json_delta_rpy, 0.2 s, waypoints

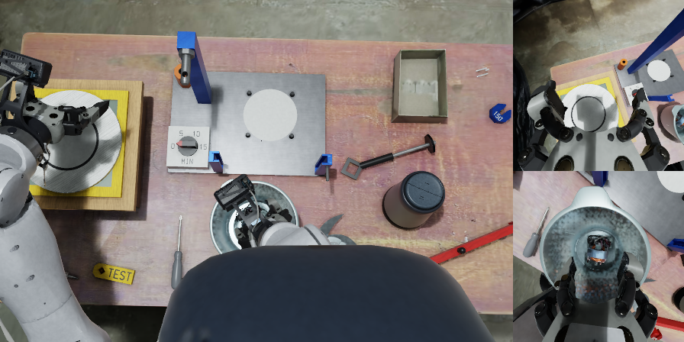R 258 27 88, 30 28 -91, 59 -81 -5, 78. L 459 349 267, 78 -20 -59, -26 -97 -1, 121. Camera 188 23 1067, 17 0 -98, 3 -100 0

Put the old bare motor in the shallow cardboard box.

{"right": {"position": {"x": -1.3, "y": 2.0, "z": -10.6}, "rotation": {"roll": 0.1, "pitch": 0.1, "yaw": 0.0}}}
